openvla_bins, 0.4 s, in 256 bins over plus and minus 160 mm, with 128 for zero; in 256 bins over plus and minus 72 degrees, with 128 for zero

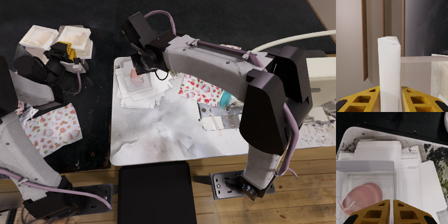R -81 -179 566, -24 -21 95, 94 -28 18, 2. L -388 -256 607, 27 -88 38, -5 38 92, 18. Camera 572, 5 -38 -92

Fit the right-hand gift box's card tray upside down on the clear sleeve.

128 127 126 129 128 128 0 128 128 128 128 128 128 43
